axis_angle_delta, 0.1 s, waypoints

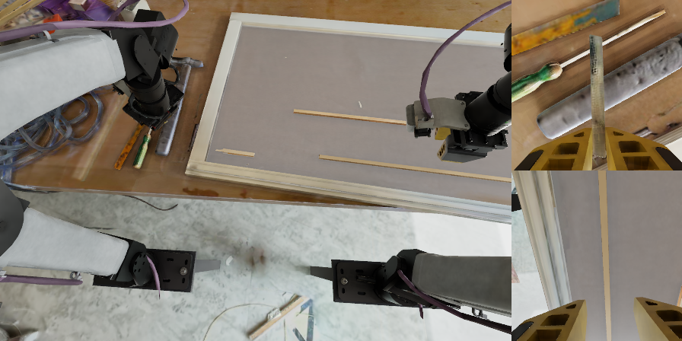R 251 -330 127, -1 1 -100, 100 -10 -1, 32. L 323 245 81, 18 27 -95, 84 -54 0, 8. Camera 27 -8 545, 35 6 -93, 5 -100 -4

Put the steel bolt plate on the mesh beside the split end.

right position: 0.0 0.0 0.0; rotation: -0.08 0.99 0.08 0.4
left position: -0.8 -4.6 0.5; rotation: 0.57 0.02 0.82 1.6; gripper: 0.0
